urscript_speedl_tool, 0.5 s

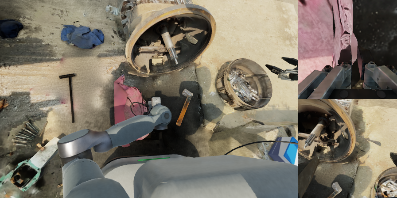R 635 478 307, -34 59 73, 91 0 42, 101. L 212 973 136, 2 99 15, 100 -3 6, 9. Camera 1028, 21 95 23, 98 -22 0

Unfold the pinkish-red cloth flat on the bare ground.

speedl(in_tool([0.000, 0.000, 0.000, 0.00, 0.00, 0.00]), a=5) # right
rq_move(0) # right
speedl(in_tool([0.002, 0.021, -0.025, -0.03, 0.01, 0.01]), a=5) # left
rq_move(255) # left
